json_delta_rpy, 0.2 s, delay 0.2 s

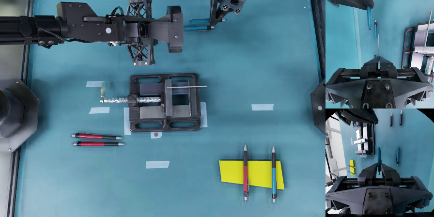R 219 -108 124, -47 34 -81, 86 0 -51, 8. L 191 43 106, 39 -33 -86, -91 -2 -41, 0. Camera -156 1 782, 22 3 -98, -1 -100 -4

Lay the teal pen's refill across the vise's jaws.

{"right": {"grip": 0.00}, "left": {"position": {"x": -26.5, "y": -8.5, "z": -1.0}, "rotation": {"roll": 0.0, "pitch": 4.3, "yaw": 0.0}}}
